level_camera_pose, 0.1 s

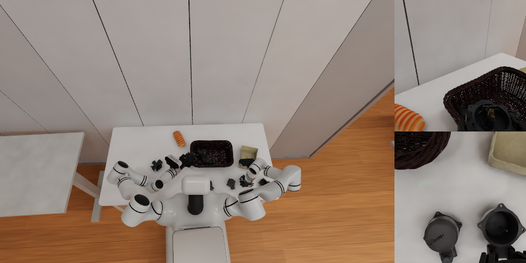R 324 1411 424, 0 100 -1, 100 0 6, 20. L -46 1275 562, 53 47 71, 80 0 -59, 54. Camera 1444, 0 86 51, 100 0 0
R581853356500600499600500506020 L489819391553547571580500441054

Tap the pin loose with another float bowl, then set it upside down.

R583853355500600499599500515000 L489819391553547571580500441013
